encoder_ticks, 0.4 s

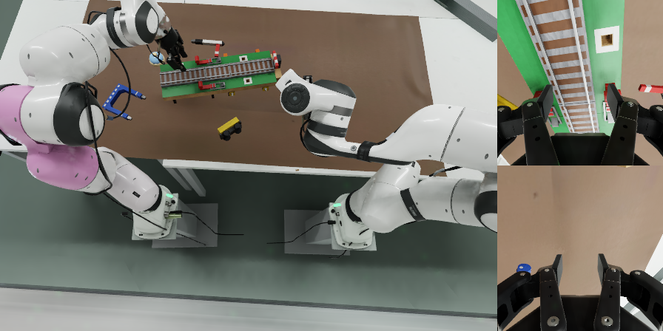R joints 59 -33 -5 -150 -43 115 -13, 329 -176 195, 50 -27 -82, 86 6 50, 45. L joints -38 -10 25 -131 -13 124 -95, 490 294 142, -2 -27 -96, 100 5 -3, 63. Camera -195 18 1042, 30 1 -95, 5 -100 1
2718,1675,1990,340,1553,3353,1898,45,1621,1935,2334,561,1900,3462,972,63

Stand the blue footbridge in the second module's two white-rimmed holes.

2718,1675,1990,340,1553,3353,1898,45,1657,1943,2444,569,1811,3364,1220,57
